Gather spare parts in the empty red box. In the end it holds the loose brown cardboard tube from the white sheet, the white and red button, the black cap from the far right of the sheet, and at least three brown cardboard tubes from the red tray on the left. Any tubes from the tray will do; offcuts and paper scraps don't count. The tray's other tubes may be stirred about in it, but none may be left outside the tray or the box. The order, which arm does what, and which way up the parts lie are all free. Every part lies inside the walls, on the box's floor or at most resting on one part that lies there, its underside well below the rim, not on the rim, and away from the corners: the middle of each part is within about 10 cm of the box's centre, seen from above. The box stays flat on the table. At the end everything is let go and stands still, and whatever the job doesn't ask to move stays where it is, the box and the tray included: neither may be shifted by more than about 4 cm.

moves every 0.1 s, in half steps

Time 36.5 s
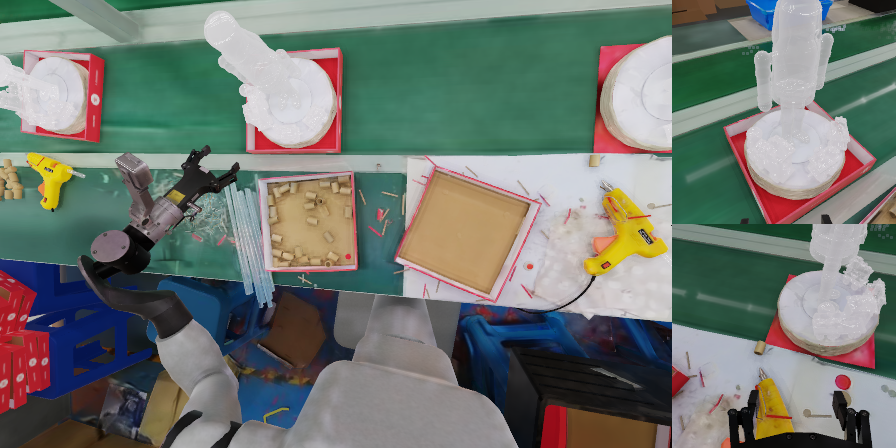C603 R620654246481560578597501523070e595626125 L405654275540558571587501451071e408637157

R487516515493500497468
R473530528485500497468
R446550556468498492478
R431568573453498489495
R419562585451496487500
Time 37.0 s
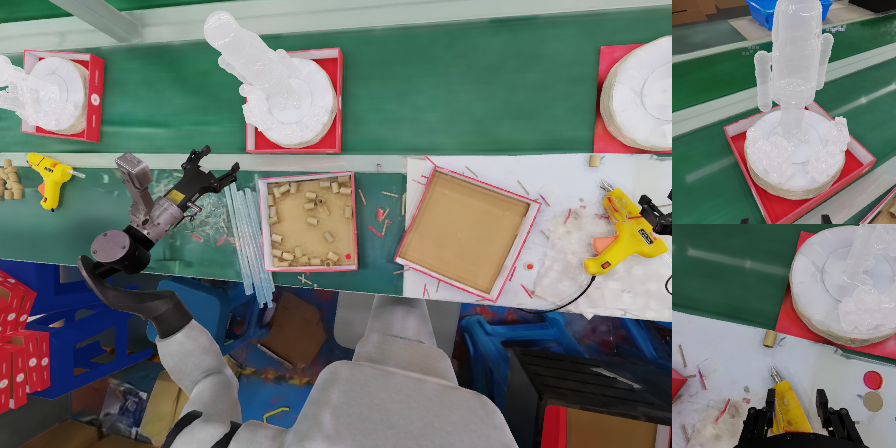C603 R610668256486580558598502521039e604625139 L405654275540558571587501451071e408637157

R423556587452498485500
R440534575469496490500
R467534549473498487500e569414611
R491518526484500489500e538446566
R509500513496500493500
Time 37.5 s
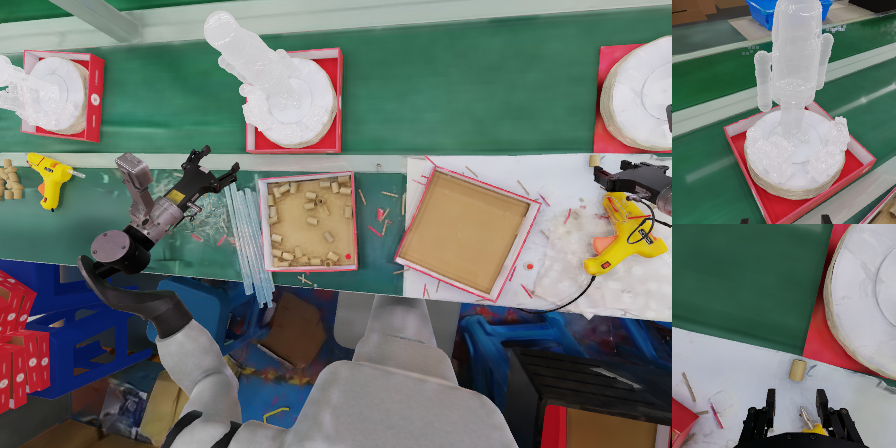C603 R598676269491591539598500522039e617615164 L405654275540558571587501451071e408637157

R505498503
hold
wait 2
R499522506500504492500
R499540515503508483500
R487554517502506489500
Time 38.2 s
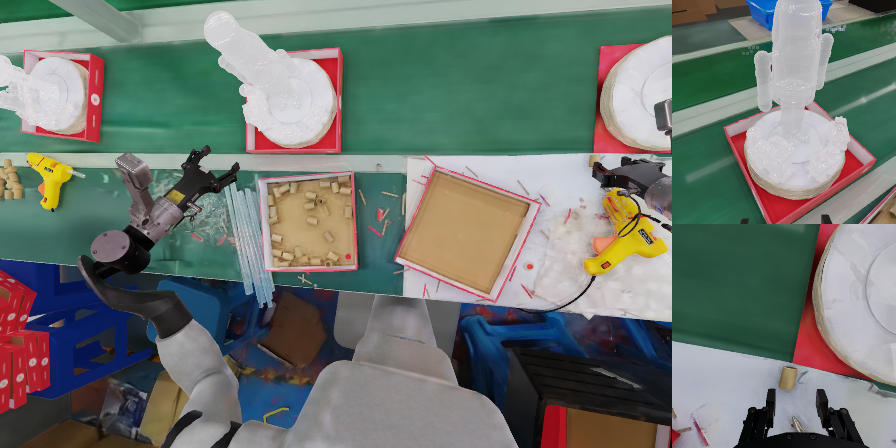C603 R600679271499591541598493519039e615618166 L405654275540558571587501451071e408637157

R487556519501504496500
R495544517e502494522
R495532515e510482520
R508512509
R503502504
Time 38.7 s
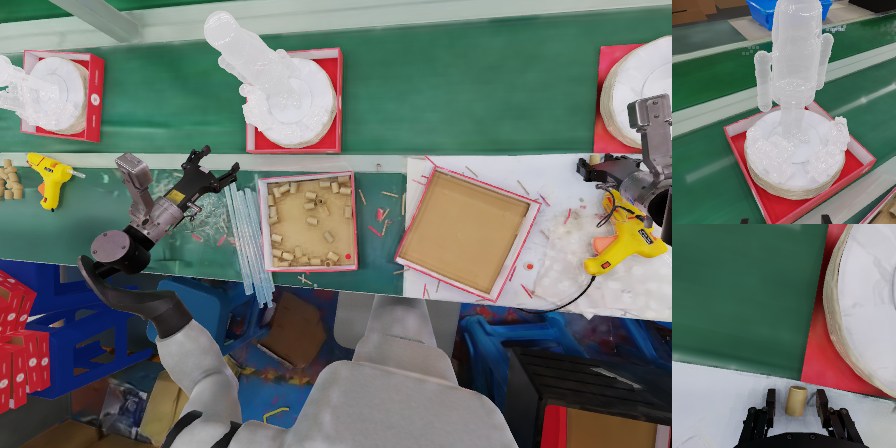C603 R598689274502591541598491517039e614619170 L405654275540558571587501451071e408637157

hold
hold
hold
hold
R498500502500500500468
R498502502500500500468
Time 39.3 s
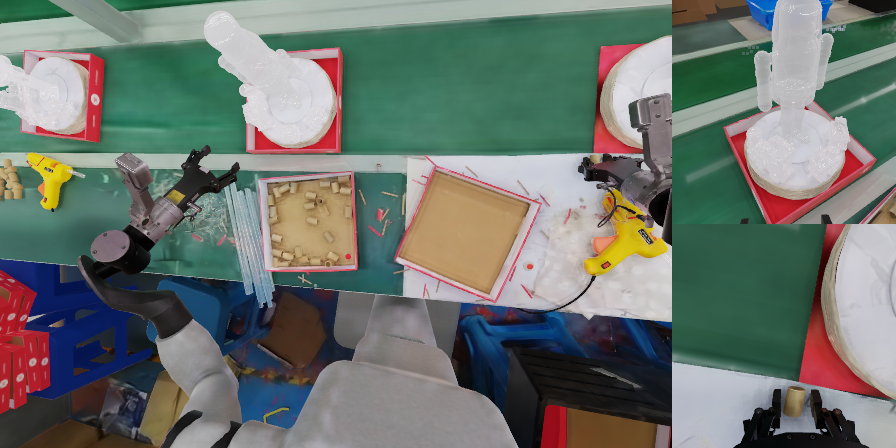C603 R598689274502591541598491517020e614619170 L405654275540558571587501451071e408637157

R498502500500500500479
R498502500500500500495e507492503
R498502500500500500495e507492503
R502500500500498500495
hold
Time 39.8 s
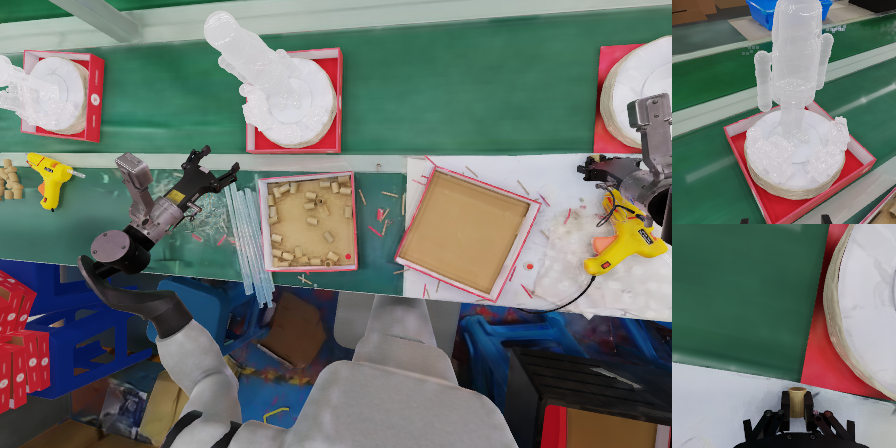C603 R598689275501591541598491517012e615618170 L405654275540558571587501451071e408637157

hold
hold
hold
R496480503500496500490
R493458507500492500490
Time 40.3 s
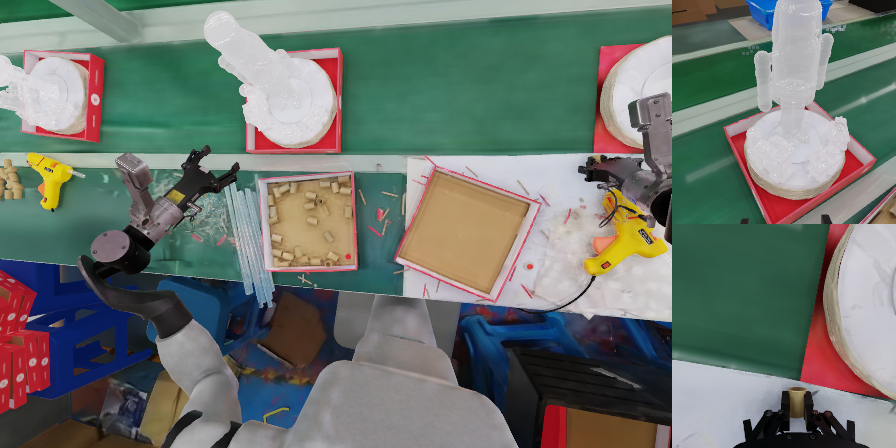C603 R598689274501591541598491518012e615617170 L405654275540558571587501451071e408637157

R467426500500484502490
R445408491500476502490
R418428467501468504490e532446496
R402456448501464504490e530446488
R396484431498462502490
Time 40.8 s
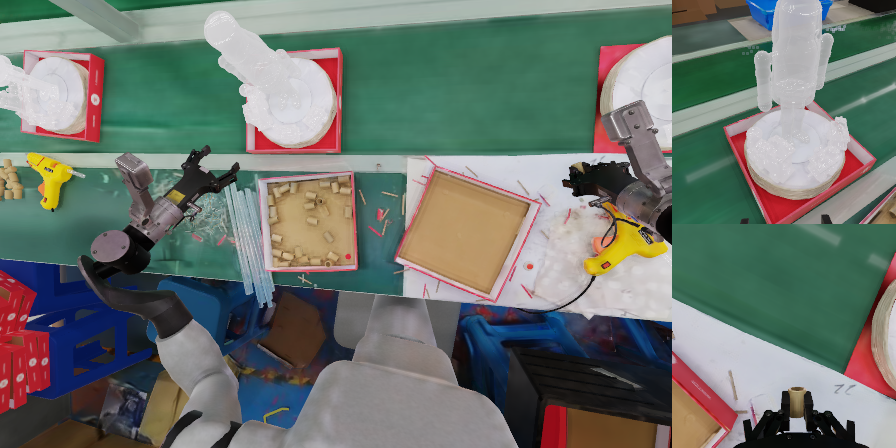C603 R579672267488591539590494542012e621607170 L405654275540558571587501451071e408637157

R390494430497460505490
R389502426496460503490
R389502426496460503490
R395518431497464505490e500496512
R402534436497468505490e496504519
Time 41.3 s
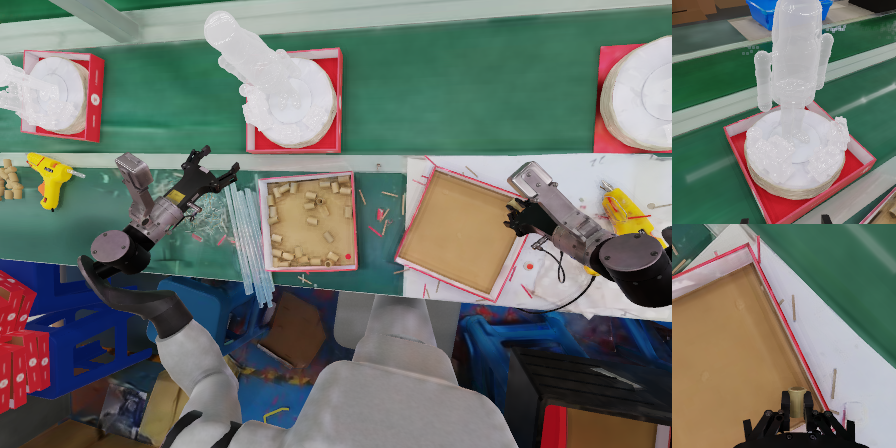C603 R555674251474592531573498568012e622604169 L405654275540558571587501451071e408637157

R432552454498474502490
R453562471498480502490
R481556485496488501490
R490544492496492501490
R500522500
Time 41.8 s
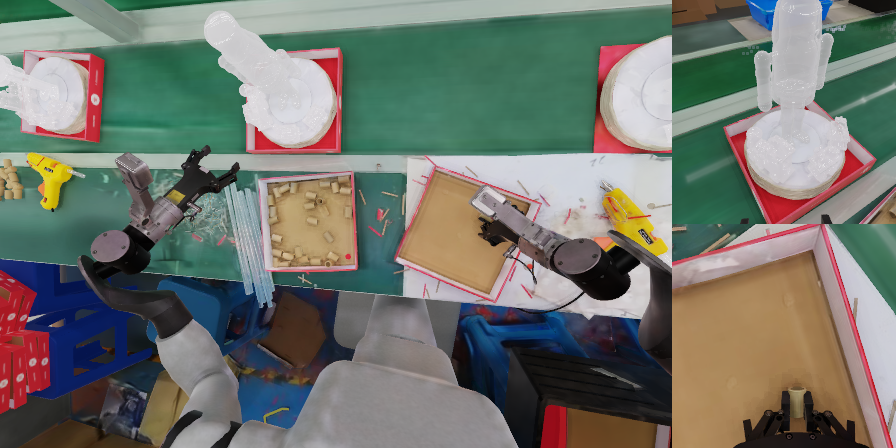C603 R545687244469592525562500579012e620608173 L405654275540558571587501451071e408637157

R498506498
hold
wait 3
R500498500500500502521
R500498498500500500521
R502478498499496496517
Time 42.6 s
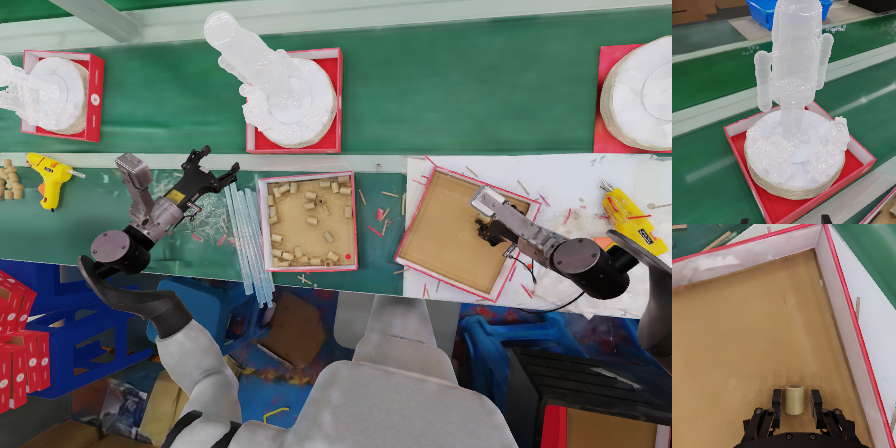C603 R544687244469592524561500579030e621606173 L405654275540558571587501451071e408637157

R500458498497490496500
R514424489494480491500
R534406475491472484500
R558424452493464477500
R578456429493460473500
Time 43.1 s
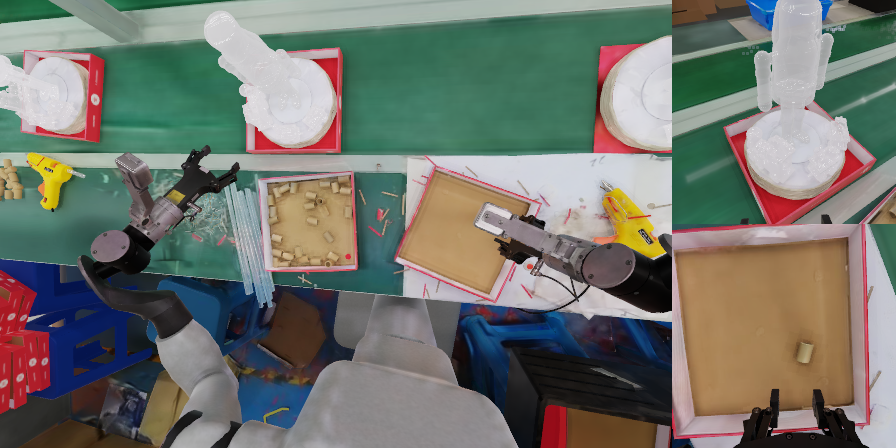C603 R552671234478597509540500592032e625595175 L405654275540558571587501451071e408637157

R587490413490458471500
R587506413495458473500
R567544427495464476500
R546574446494472479500
R521572463493480487500
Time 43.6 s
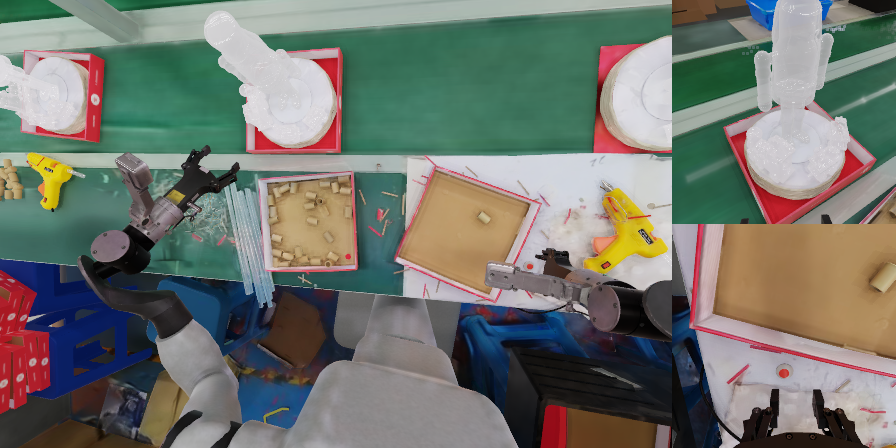C603 R569680218498600502509499600032e628586168 L405654275540558571587501451071e408637157

R504558479495488493500
R501530494497494496500
R499512496
R500502498
hold
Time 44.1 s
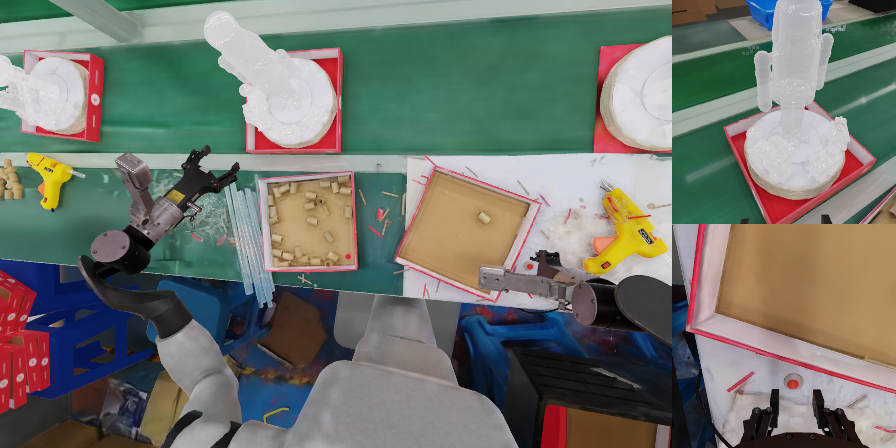C603 R570685216501600500505500600032e627588170 L405654275540558571587501451071e408637157

hold
R500506498
R499510496
R500510498
R498510498
R498512500
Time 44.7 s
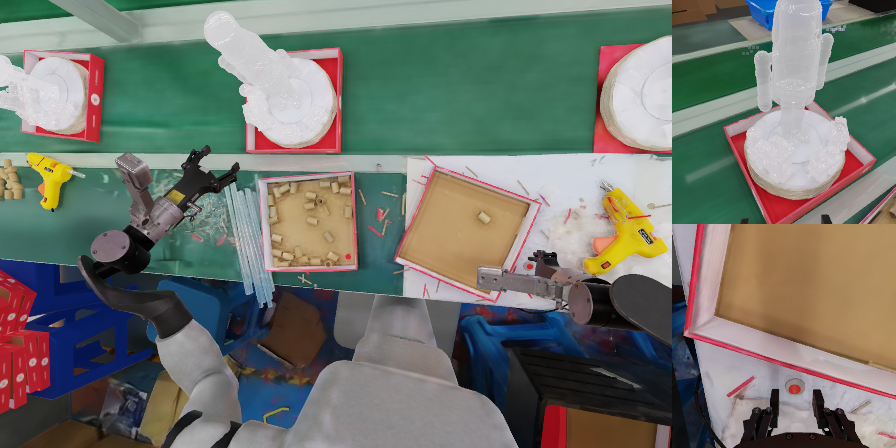C603 R569687216501600500505500600032e627589171 L405654275540558571587501451071e408637157

R500512498
R500512498
R500512498
R500510498
R500510498
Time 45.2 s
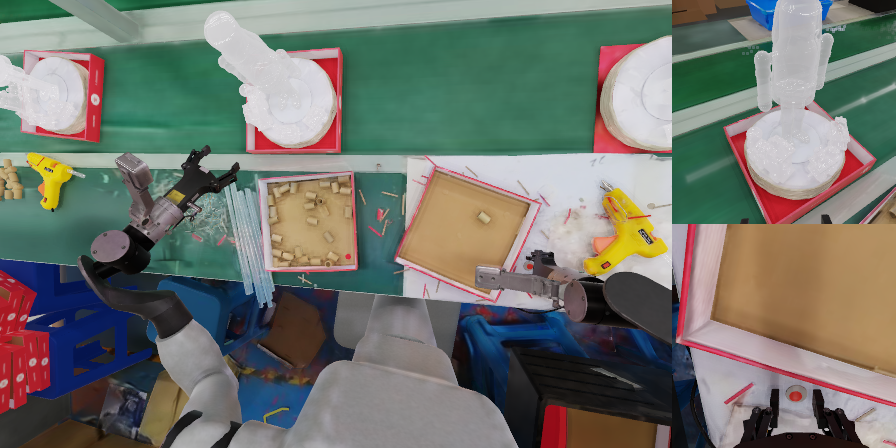C603 R569689216501600500505500600032e626590171 L405654275540558571587501451071e408637157

R498510498
R500510498
R500510500
R500510500
R500510498
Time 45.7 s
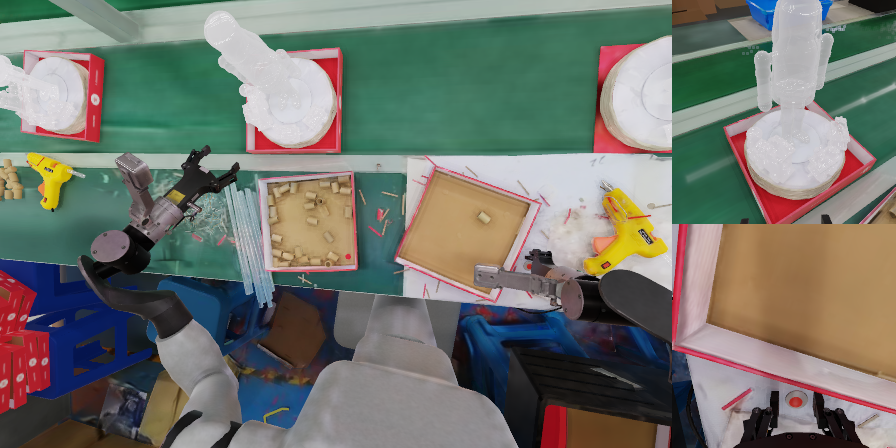C603 R569691216501600500505500600032e626591172 L405654275540558571587501451071e408637157

R500500500
hold
R500498500
hold
R500502500
R500504500
R500504500
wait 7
R500504500500500500476
R500506500502500500476
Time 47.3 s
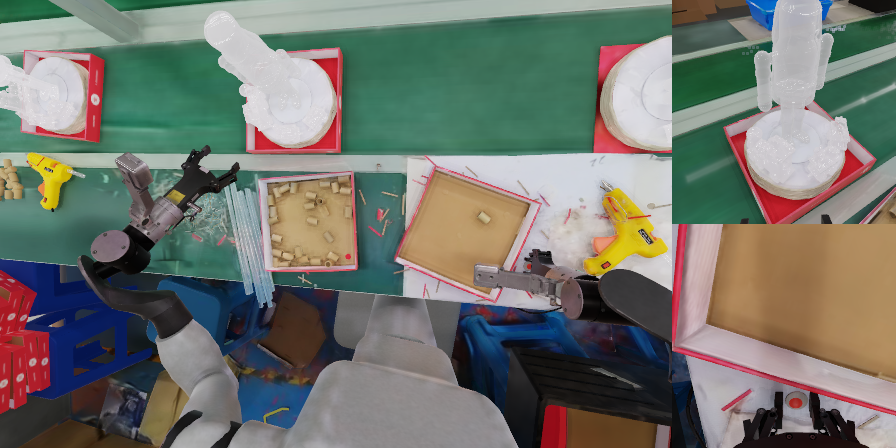C603 R569692216501600500505500600021e626591172 L405654275540558571587501451071e408637157

R502504500500500500485
R502502500500500500491
R502502500500500500491
R502502500500500500491
R502502500
R502502500
R502502500
R502502500
R500478498496500503490
R500454498493498507490
R493424507490498510490
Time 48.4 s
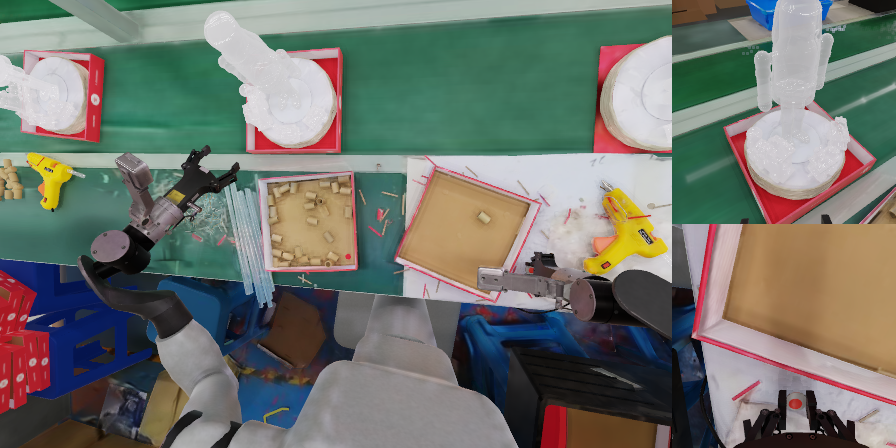C603 R568686214497600494504506600018e627589171 L405654275540558571587501451071e408637157

R490410512488498513490
R464420524496496511490
R444434527500496508490
R418462527502492508490
R408486531505492507490
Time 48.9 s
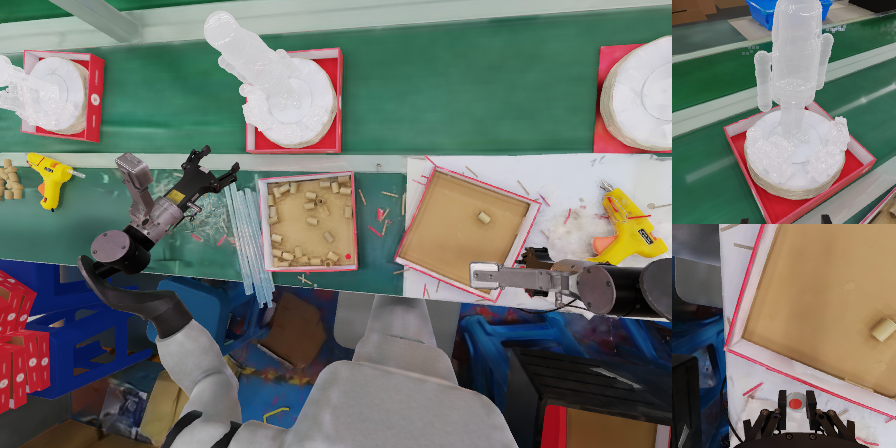C603 R555671219489599490499510600018e625589178 L405654275540558571587501451071e408637157

R413520525505494505490
R425544521505496503490
R451568510508498498490
R472580502511498494490
R488570492507500493490e482532512
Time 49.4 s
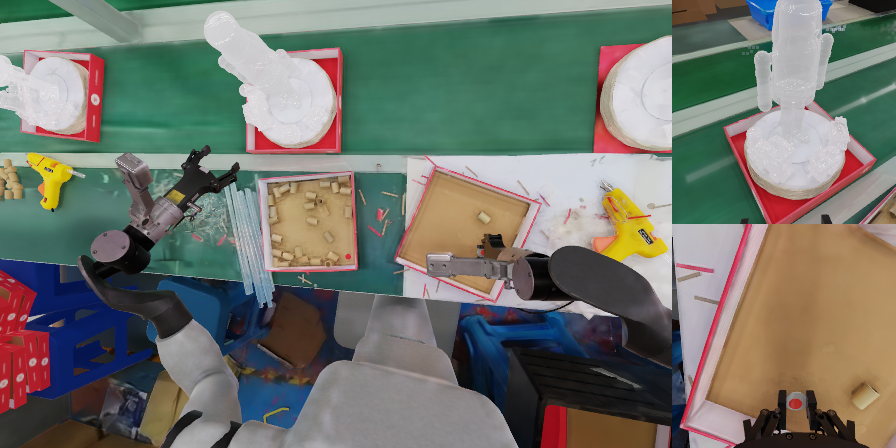C603 R542685224490600499497501600018e618600190 L405654275540558571587501451071e408637157

R494552491503500495490
R502524498
R502508498
hold
hold
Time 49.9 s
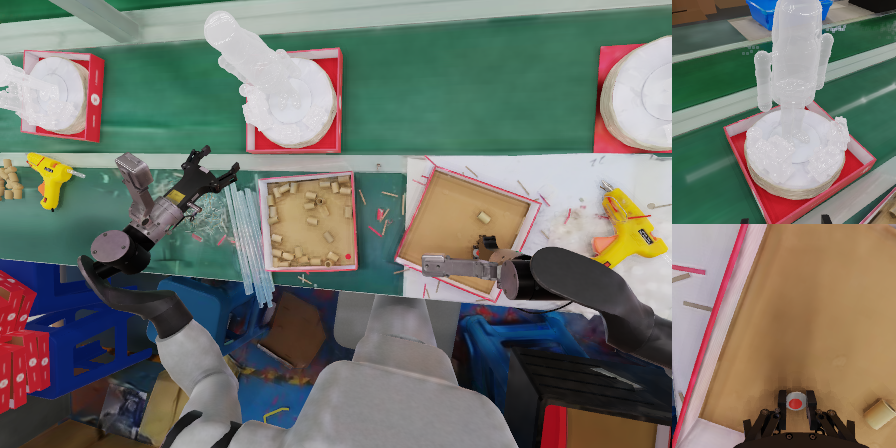C603 R542690223492600500497500600018e617602191 L405654275540558571587501451071e408637157

R500498500500500500540
R500498500500500500540
R502474500500504502534
R502450500501510504515
R526416507503522505505
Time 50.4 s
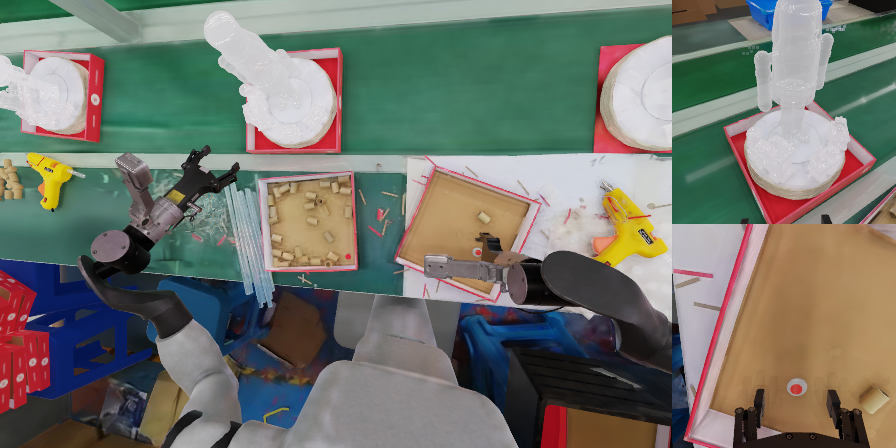C603 R542683223490600500502501600060e619599187 L405654275540558571587501451071e408637157

R547392509502530508500
R589414515504536509500
R618444519506540509500
R640476515504546509500
R642492517506548509500
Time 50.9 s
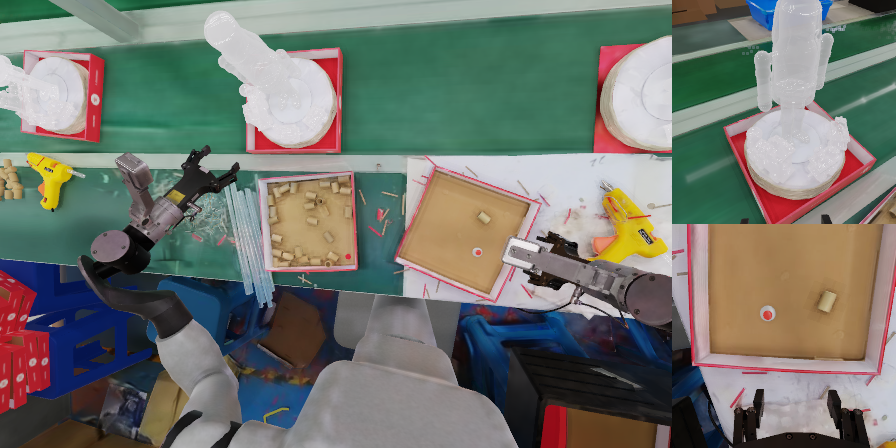C603 R563667226481598506531500595061e628584164 L405654275540558571587501451071e408637157

R649500513505552507500
R647500511506554509500
R649500511506554509500
R649502509507554507500
R647502511509556506500e487452468
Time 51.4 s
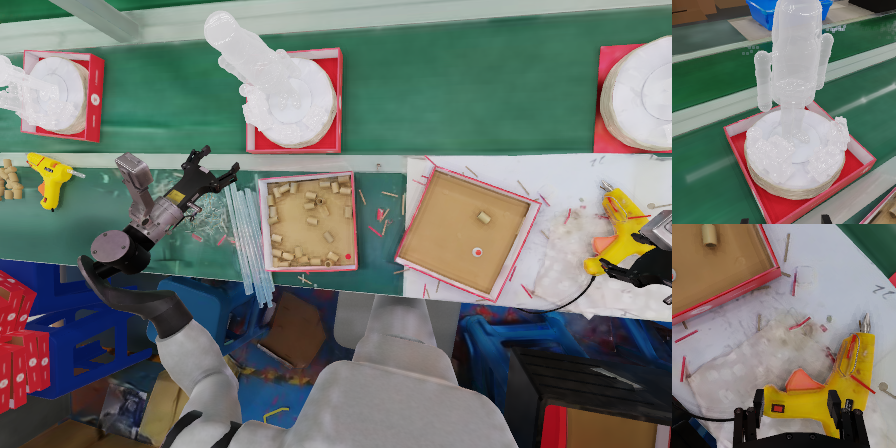C603 R602667231478594524575500567061e626568144 L405654275540558571587501451071e408637157

R645500510510556508500e490458482
R646504506509554504500
R646504506511552504500
R642502508513552504500
R645500510513552502500
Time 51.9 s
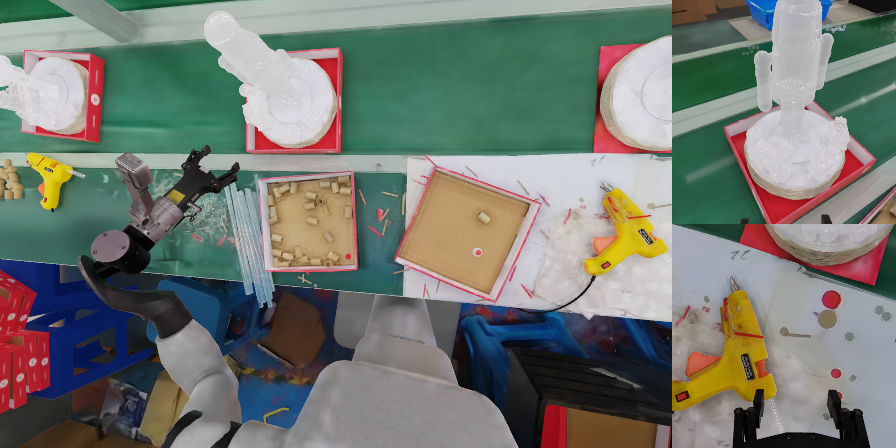C603 R638667234489590543597501524061e625564142 L405654275540558571587501451071e408637157

R641498513512550500500
R639498513512546500500
R637504513512544500500
R639510513512542498500
R627530513510536498500
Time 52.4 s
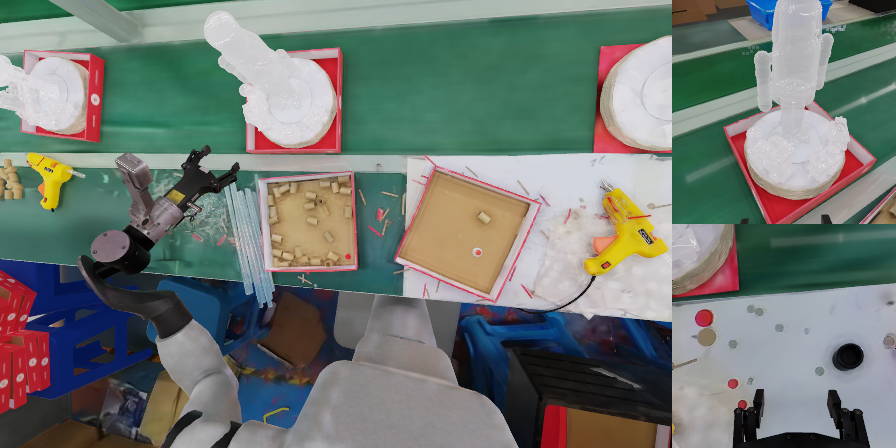C603 R673669237509584553599500484061e627570147 L405654275540558571587501451071e408637157

R619544513508532498500
R581548508506522499500
R547544503504514499500
R518528500500508500500
R506510499
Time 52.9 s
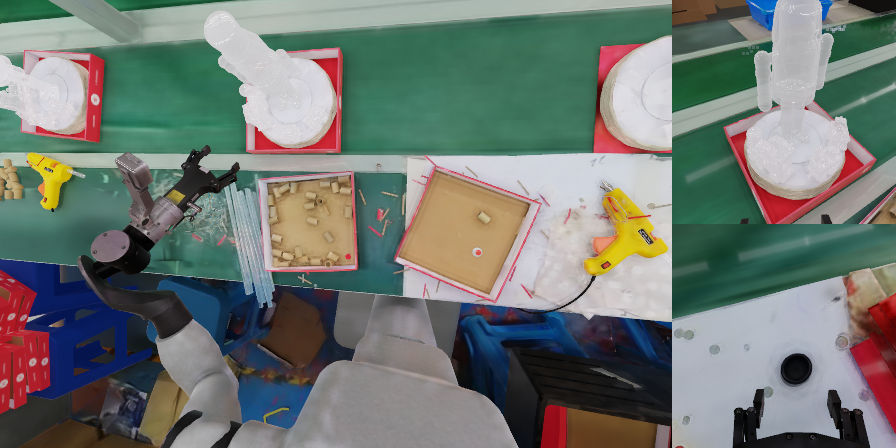C603 R689678239518582554595500469061e628580156 L405654275540558571587501451071e408637157

hold
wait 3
R505514513
R511530526
R509544537
R512546538
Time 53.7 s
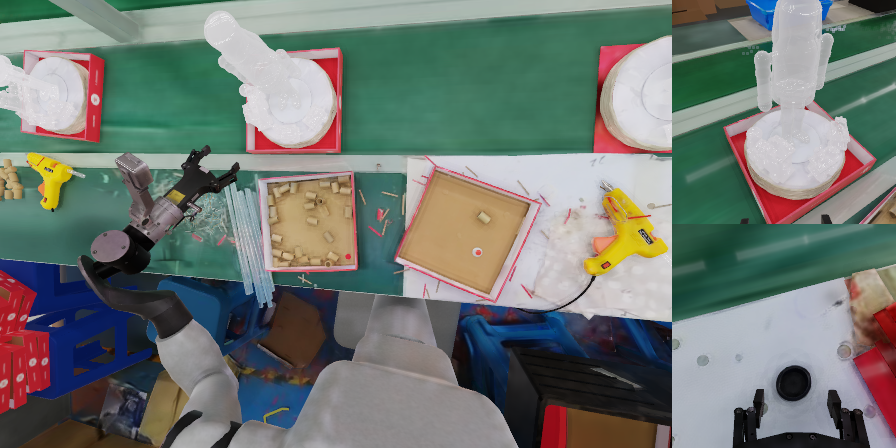C603 R691684243518583553595500469061e628586162 L405654275540558571587501451071e408637157

R508536531
R505526524
R504512511
R501504506
hold
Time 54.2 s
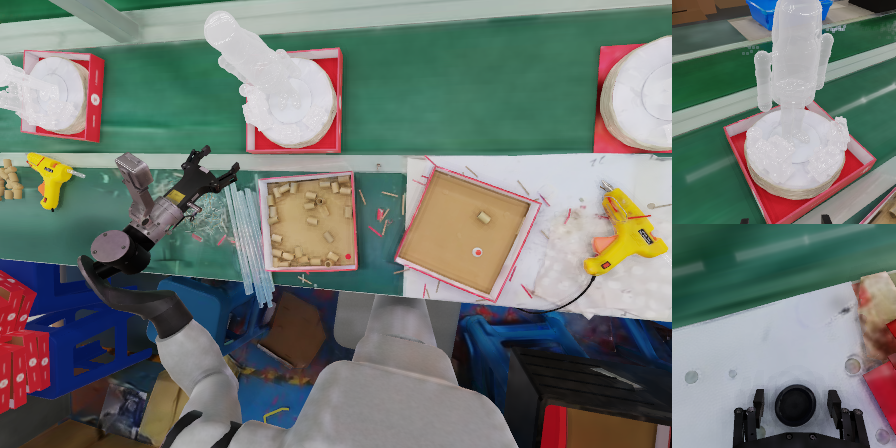C603 R692688247518583554595500468061e626593168 L405654275540558571587501451071e408637157

hold
hold
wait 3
R498500500500498500464
R500500500500498500464
R500500500500500500475
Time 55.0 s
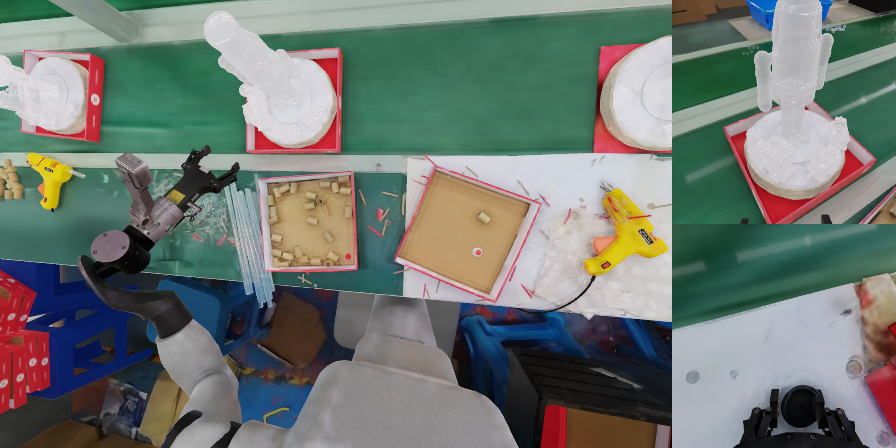C603 R692688247517582554595500469032e626593169 L405654275540558571587501451071e408637157

R500500500500500500493
R498500500500500500494
R500500498500500500494
R500500498500500500494
R502500498500500500504
hold
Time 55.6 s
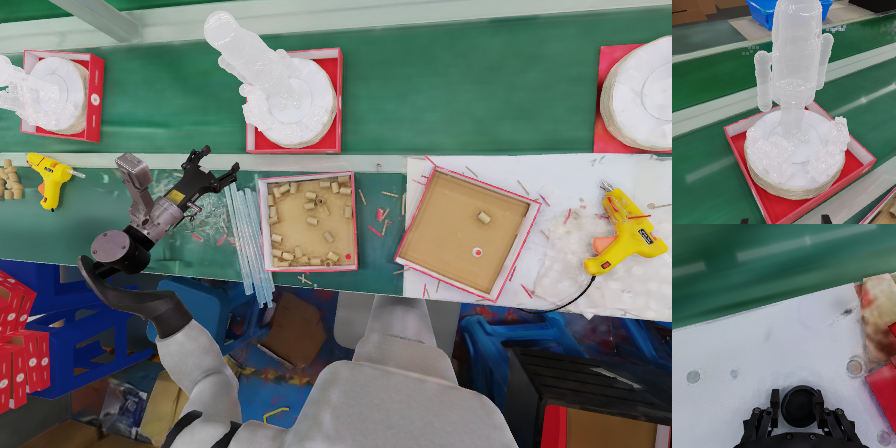C603 R692688247517582554595500469031e626592168 L405654275540558571587501451071e408637157

hold
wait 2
R499480504508492498500
R499462506513484495500
R495440505521472494500
R485426507529460494500
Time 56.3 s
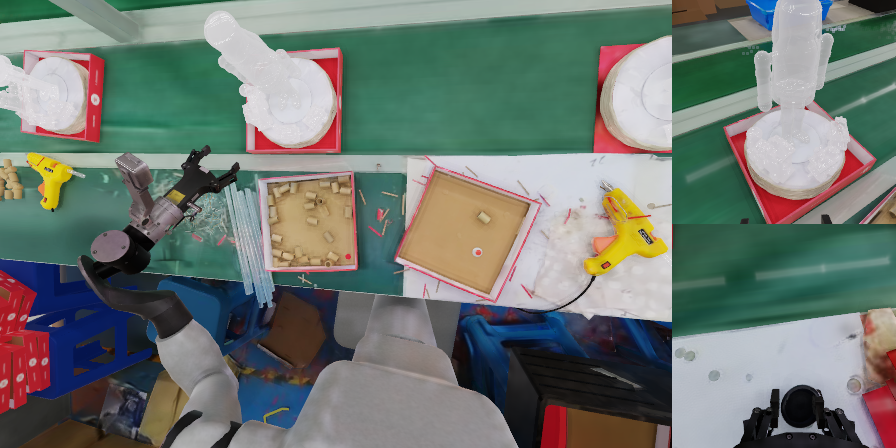C603 R690679249509574567599500486031e627589164 L405654275540558571587501451071e408637157

R455422501526464497500
R430426496518474498500
R393450495508478500500
R374478491502482500500
R359496489498482502500
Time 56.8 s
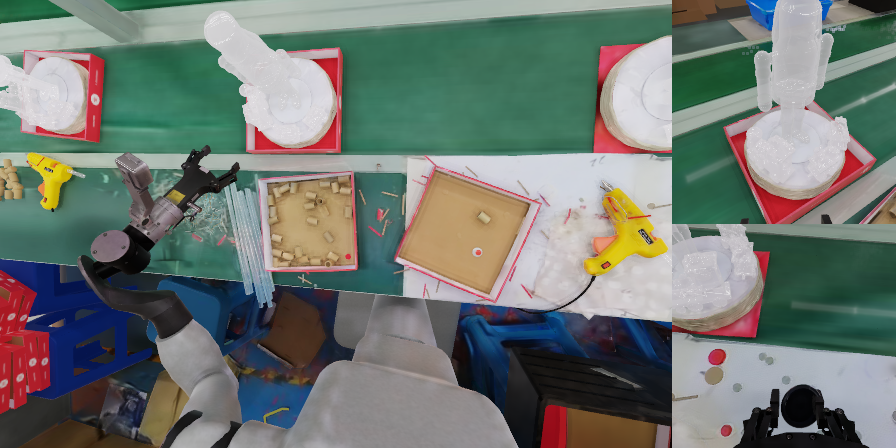C603 R671666249496565576600499506031e628576152 L405654275540558571587501451071e408637157

R360500485498482502500
R363500487500480502500
R365502486498480502500
R365502486498478500500e493462495
R363500487500478500500e494466499
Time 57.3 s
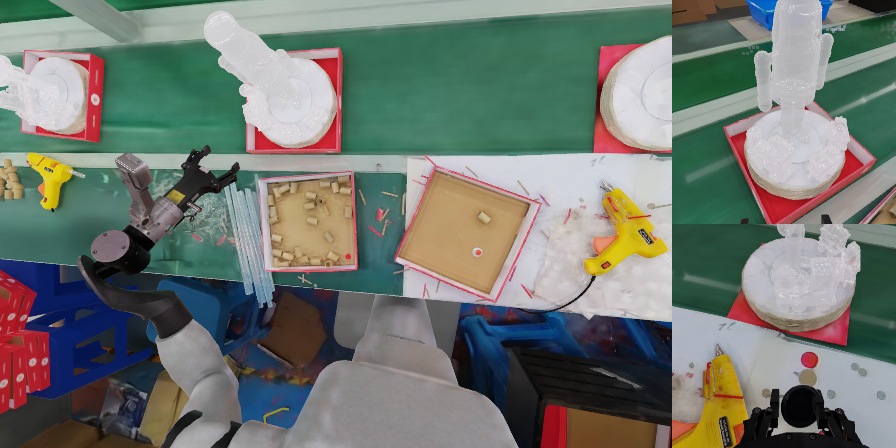C603 R633666246482566573597499525031e626565146 L405654275540558571587501451071e408637157

R362506483498478500500
R362502485498478502500
R363500489500476502500
R365500488500476502500
R363500489498478502500
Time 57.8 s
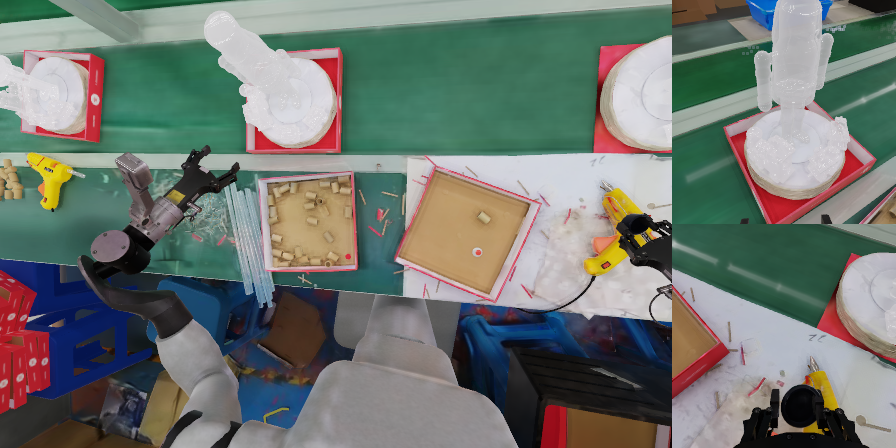C603 R599667243468566568590499544031e626563146 L405654275540558571587501451071e408637157

R361498489498478502500
R359498489500478502500
R361498489500480502500
R361498489500480502500
R359496489500480502500
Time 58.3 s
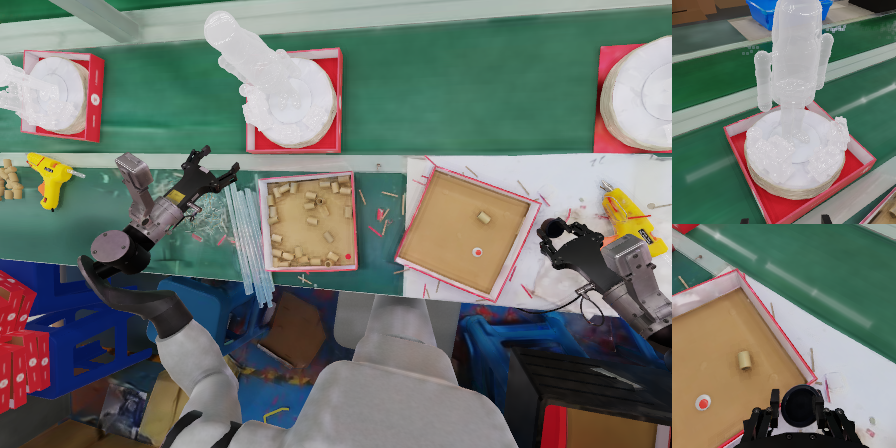C603 R565667240457567561581499559031e627571150 L405654275540558571587501451071e408637157

R361502489500484502500
R361508487501484504500
R380538481493480497500
R400566479484476489500
R440568485480476484500e480602535
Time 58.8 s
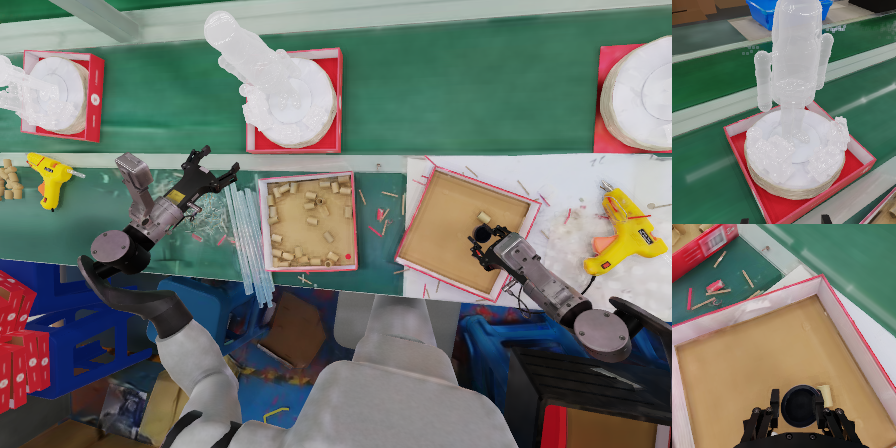C603 R539675236452572549571499571031e627590160 L405654275540558571587501451071e408637157

R468558492482478481500e477582527
R489550494487486484500
R491538496492490491500
R498520500497494495500
R498506500
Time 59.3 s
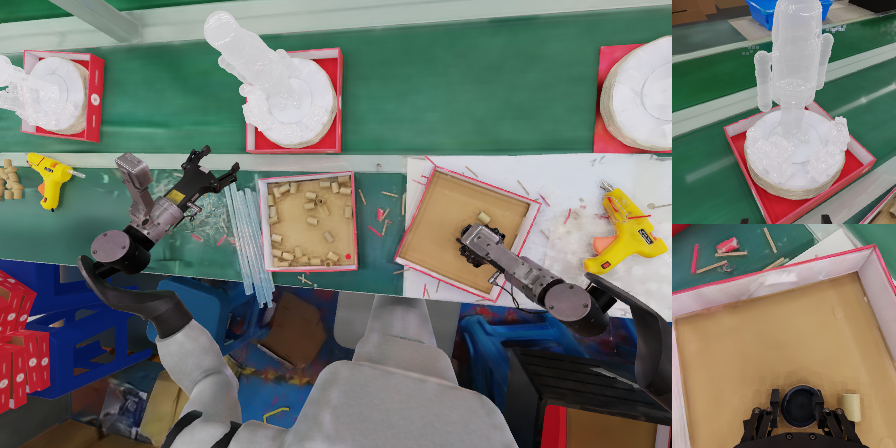C603 R535687234455582535561499579031e623603165 L405654275540558571587501451071e408637157

hold
hold
hold
R500498500500500500523 L516510491496510503469
R502498500500500500523 L535520481493520505469
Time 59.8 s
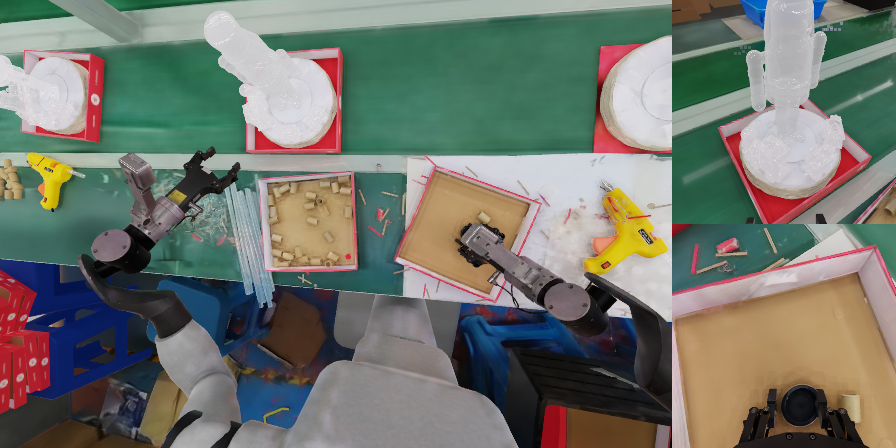C603 R535687234455582535561499580043e624602164 L407655274542559569585501447052e405635157

R504478499500500502517 L553532471486538511479e436452494
R506460501 L564540465480550514495e412432507
R531434504 L559546460480556520500
R554416504503500504500 L560542462482558522500
R589428507507500503500 L558536466484558524500e425422556
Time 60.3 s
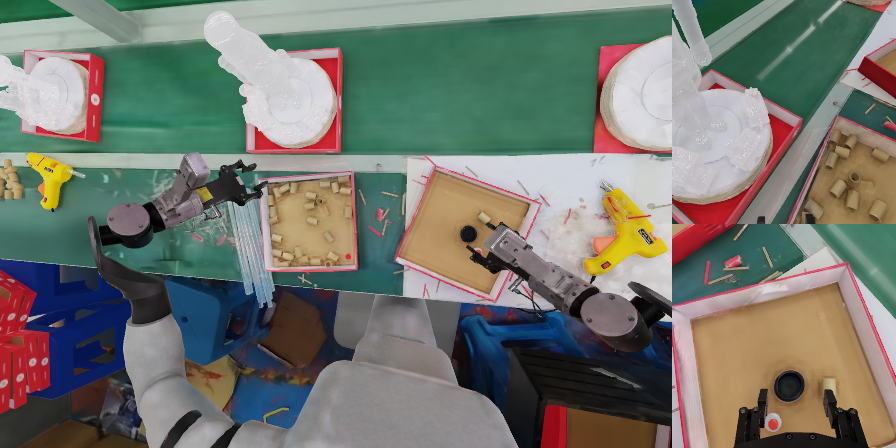C603 R540675234453581535560501580053e627592161 L422663266556573539556501417040e390623161

R611450502505500503500 L557532468486558523500e426412568
R627470501502502502500 L554536463489558527500
R633480504504504501500 L556532464493558528500
R629484501 L564528465495556525500e470432585
R624488498500502500500 L569524466499556525500e485450587
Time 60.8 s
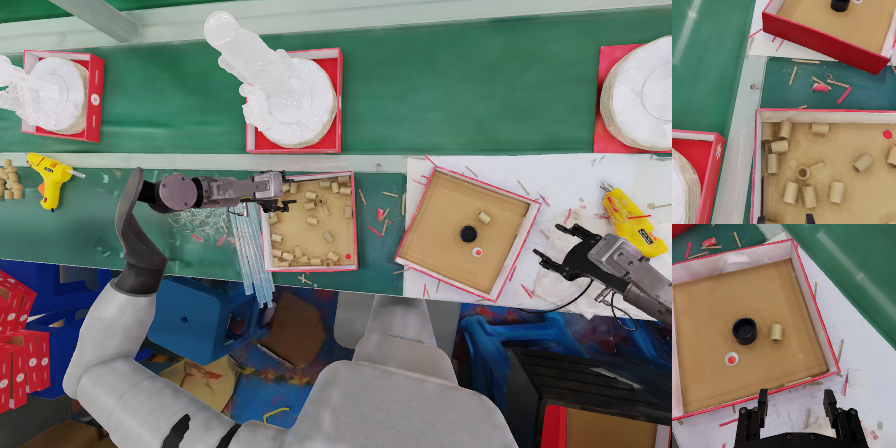C603 R570665234449577538560501580053e627567149 L439672256547588502504500400040e378605181

R594490500 L553518471500542520500
R569494500e494470499 L549508480502528512500
R533496500e497480505 L529502492501514504500e504500522
R514502497 L513498495e498490511
L496498503
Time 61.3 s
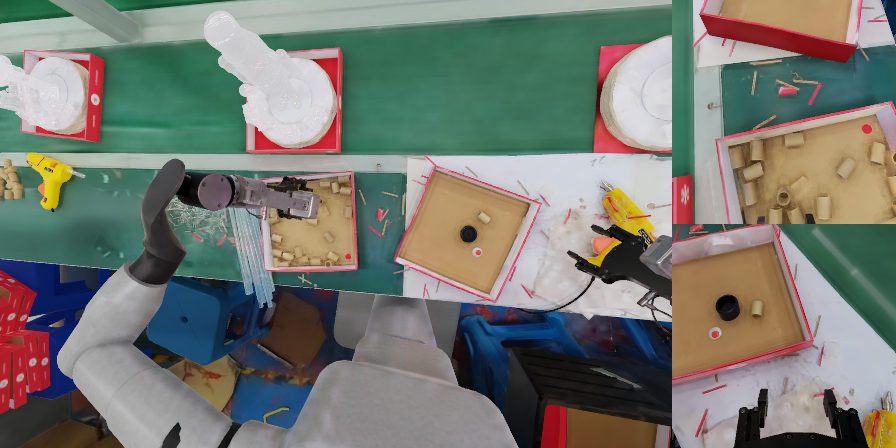C603 R582664234449577538560500580053e626561148 L446674252540591494486500401040e378604189

hold
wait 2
L510520500500500500494
L520540498500500500494
L529550494
L530552496e511516514
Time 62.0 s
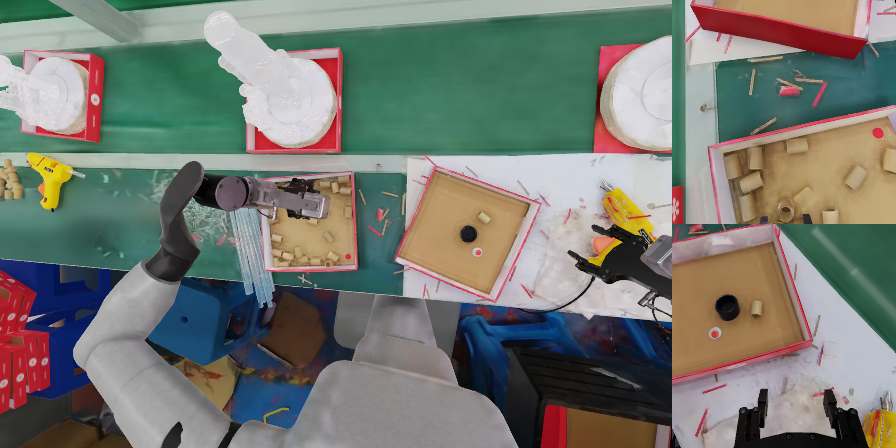C603 R582664234449577538560501580053e626561148 L450682252540591495486500401034e380608190

L524544497e505506515
L514532497
L508516498
L504506499
hold
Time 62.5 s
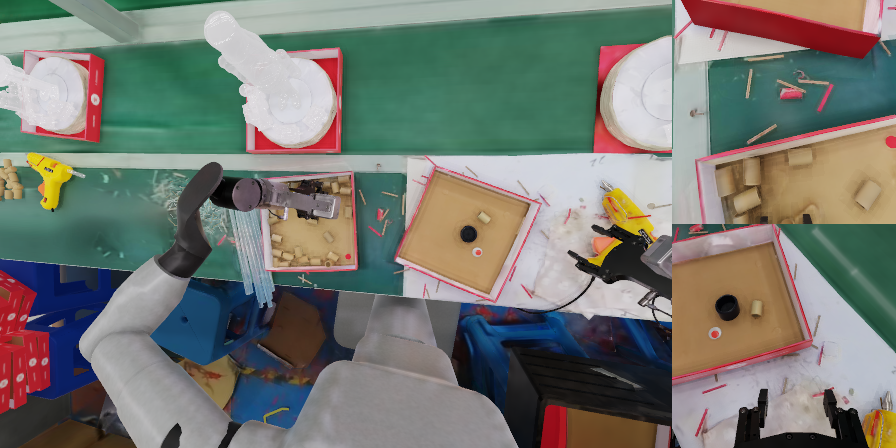C603 R582664234449577538560501580053e626561148 L453688252540591494486500401034e382610192

hold
hold
hold
L502500500502500500474
L502500500502500500474
L499500496500500500484
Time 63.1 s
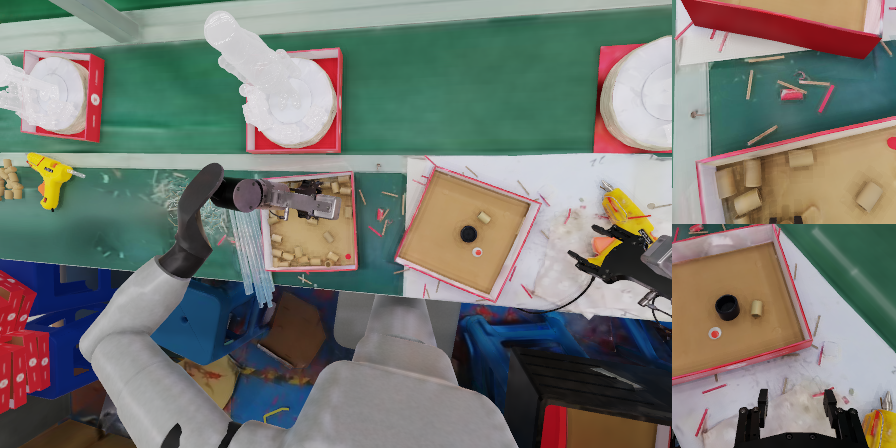C603 R582664234449577538560501580053e626561148 L453688252540591495486501401017e382610192

L498500498500500500492
L500500500500500500492
L500500500500500500492
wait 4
L501476496
L503454493
L524424489500504500490
